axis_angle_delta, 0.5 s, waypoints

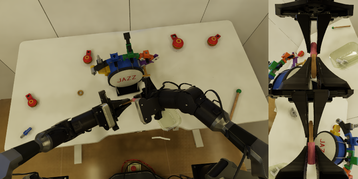R 261 -46 225, 36 59 -72, 77 25 59, 12. L 252 -4 218, 43 -89 -17, -77 -26 -58, 7. Camera -7 -15 868, 43 -3 -90, -7 -100 -1

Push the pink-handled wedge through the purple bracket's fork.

right position: 0.1 0.2 -0.8; rotation: 0.41 0.88 0.22 0.8; gripper: 0.0
left position: -0.2 -0.1 -0.1; rotation: 0.36 0.03 -0.93 0.7; gripper: 2.3
